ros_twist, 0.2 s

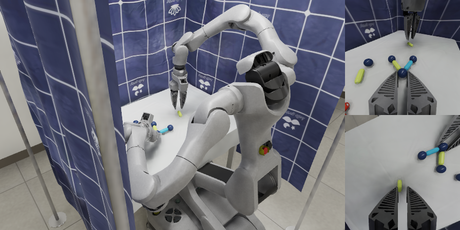R 500 -94 66, 1 1 -100, 43 90 2, 30. L 420 127 26, 41 -67 -62, -85 -52 0, 31. Camera -465 763 889, 63 -53 -56, -65 -76 0

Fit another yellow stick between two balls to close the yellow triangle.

right_twist: {linear: {x: 0.007, y: -0.022, z: -0.003}, angular: {x: -0.03, y: 0.01, z: 0.03}}
right_gripper: {position: 0.031}
left_twist: {linear: {x: 0.000, y: 0.000, z: 0.000}, angular: {x: 0.00, y: 0.00, z: 0.00}}
left_gripper: {position: 0.024}
